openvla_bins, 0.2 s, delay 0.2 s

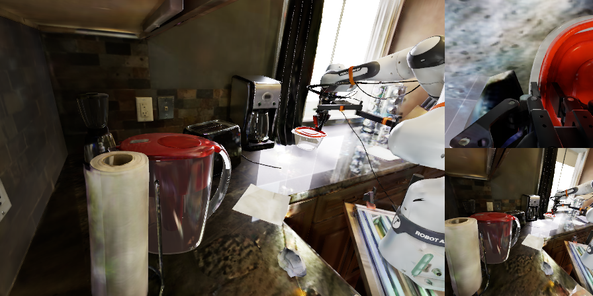R 547 -108 1221, -8 92 39, -83 15 -53, 18. Camera 425, 5 -93 -37

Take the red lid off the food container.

129 119 124 128 128 128 0
